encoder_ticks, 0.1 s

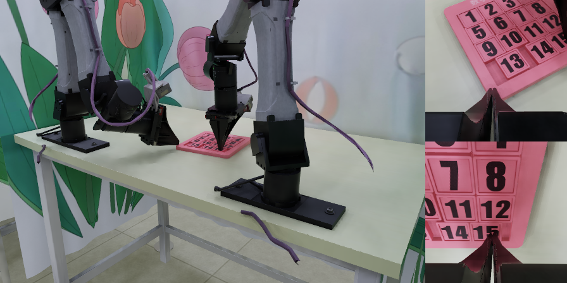R joints 53 102 64 -49 4 44, 167 -69 23, 8 0 -100, 15 -99 1, 0. L joints -97 94 20 27 -71 -44, 121 46 27, 91 -34 -24, -36 -93 -3, 0. Camera -529 -539 295, 78 55 -30, 58 -81 0
2646,3211,2780,1485,2093,2548,0,944,3116,2271,2353,1245,1545,0

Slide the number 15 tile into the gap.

2669,3247,2799,1493,2079,2588,0,949,3130,2258,2336,1344,1546,0
